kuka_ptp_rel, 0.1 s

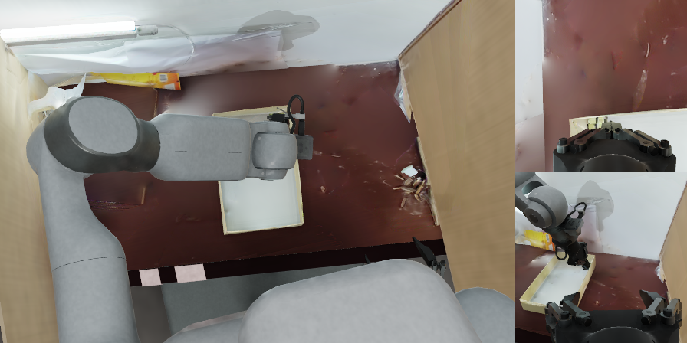R joints 9 -70 -146 140 6 29 10, 125 -219 222, 85 13 -51, 14 -99 -2, 89. L joints -23 -91 106 -87 -65 37 -9, 415 -112 20, 31 -25 -92, -91 22 -36, 0. Camera 123 16 1340, 16 -4 -99, -23 -97 0

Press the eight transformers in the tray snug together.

L: PTP_REL {A1 -0.80, A2 0.81, A3 -0.05, A4 -0.37, A5 -0.29, A6 -0.38, A7 1.32}
